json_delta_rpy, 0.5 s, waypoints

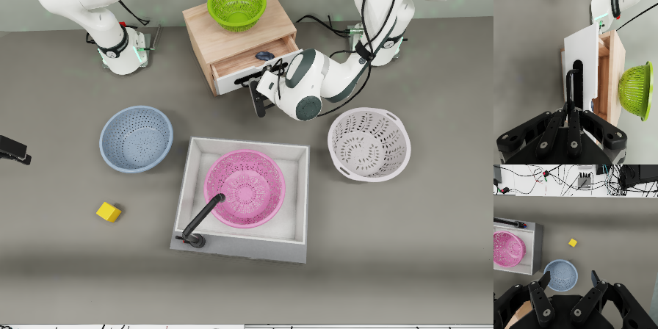R 616 -519 439, -1 3 -100, 4 -100 -3, 89. L 208 60 148, -72 -29 -64, -59 -23 77, 12. Camera 843 23 1026, -34 -3 -94, 1 100 -4

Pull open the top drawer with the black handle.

{"left": {"position": {"x": 69.8, "y": 27.5, "z": -6.9}, "rotation": {"roll": 0.6, "pitch": -0.3, "yaw": -0.9}, "grip": 0.00}}
